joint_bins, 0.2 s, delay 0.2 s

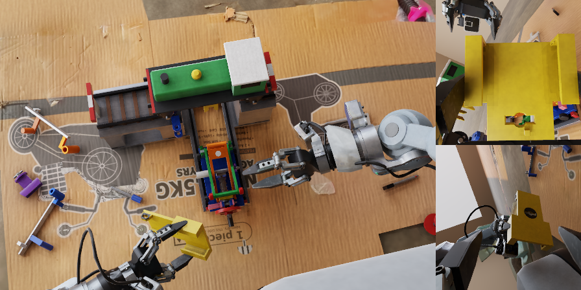R joints -28 32 -56 88 120 -39 -33, 290 -41 255, -2 97 -25, -20 -25 -95, 76. L joints 58 -30 48 -84 49 -31 -47, 214 95 203, 35 -93 -13, -54 -8 -84, 91. Camera 110 65 1206, 26 -6 -96, -22 -98 0

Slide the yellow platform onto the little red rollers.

136 128 117 128 130 131 126 191 123 118 128 134 142 129 117 124
